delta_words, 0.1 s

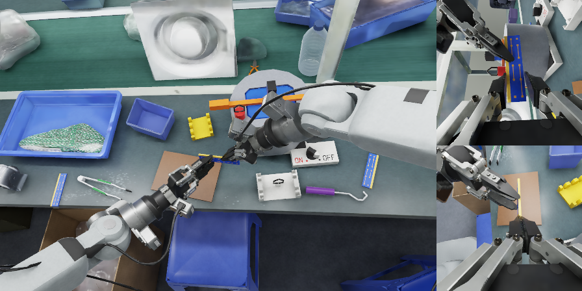R -72 702 316, -69 73 3, 20 15 97, 3. L -110 710 313, 74 11 66, 0 99 -16, 25. Camera 850, -11 89 45, 99 12 0

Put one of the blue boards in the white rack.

R up 1 away 1 tipaway 0 close 3 L tipaway 0 open 20
